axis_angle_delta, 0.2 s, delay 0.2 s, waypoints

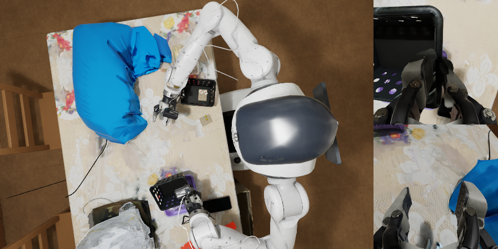R 434 -116 146, 49 81 -33, 87 -40 30, 64. L 339 215 223, 16 -60 -79, -96 -26 0, 3. Camera 304 -39 1348, 0 -4 -100, -99 15 0

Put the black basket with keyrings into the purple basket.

right position: -0.3 -1.8 -1.2; rotation: -0.47 0.70 -0.54 11.8; gripper: 6.4
left position: -1.5 3.3 -3.0; rotation: 0.88 -0.31 -0.36 12.7; gripper: 0.0
